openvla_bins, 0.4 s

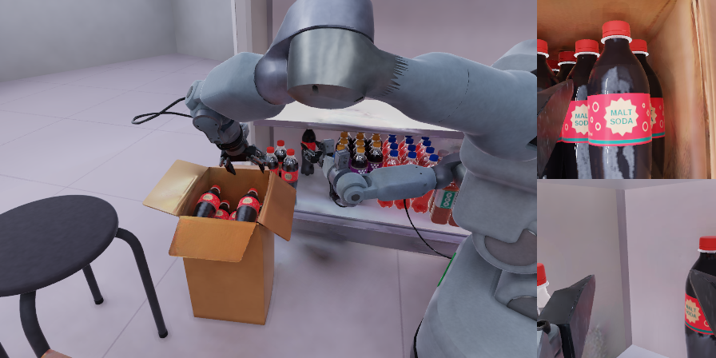R 154 -136 1246, -37 -56 74, 93 -21 31, 56. L -55 -18 922, 21 48 85, 98 -5 -21, 82. Camera 769, 0 -86 -51

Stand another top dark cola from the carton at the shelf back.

132 148 92 120 115 120 142 128 128 128 128 128 128 205
